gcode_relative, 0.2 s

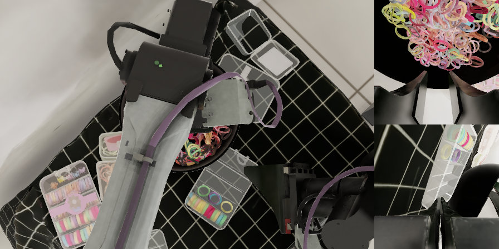R 109 -37 16, 57 58 -58, 38 45 81, 0. L 282 15 79, 8 -3 -100, -77 64 -8, 31. Camera 138 68 792, 13 -11 -99, -68 -73 -1

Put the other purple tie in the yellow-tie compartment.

T2 G91 G1 X-0.4 Y0.1 Z0.0 A-0.3 B0.1 C-0.1 S31.1
